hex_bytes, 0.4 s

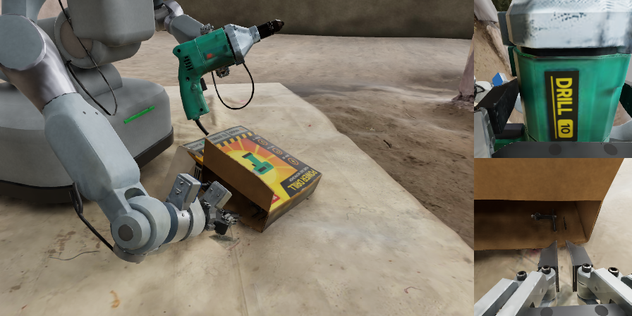R 2 471 719, 56 43 71, 72 18 -67, 10. L -54 118 894, 5 -13 -99, -36 -93 10, 89. Camera 532, 0 41 91, 100 0 0

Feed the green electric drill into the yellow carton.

A6062F4E48EB91AAA9AB880080080080080080081E
